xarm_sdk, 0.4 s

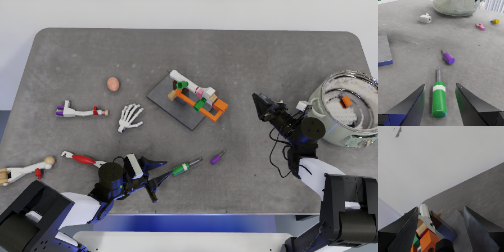R 441 -215 206, 81 59 1, 42 -57 -70, 49. L 256 58 82, 45 -84 -29, -87 -48 6, 33. Camera -1 4 928, 43 -2 -90, 0 -100 2
right.set_servo_cartesian([441.4, -214.8, 205.9, -89.2, -45.2, -54.4])
right.set_gripper_position(474)
left.set_servo_cartesian([255.8, 58.3, 81.9, 168.1, -72.5, -49.7])
left.set_gripper_position(317)

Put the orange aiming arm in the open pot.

right.set_servo_cartesian([411.4, -176.0, 160.5, -89.4, -12.7, -42.7])
right.set_gripper_position(475)
left.set_servo_cartesian([255.7, 58.4, 81.8, 168.1, -72.5, -49.7])
left.set_gripper_position(320)
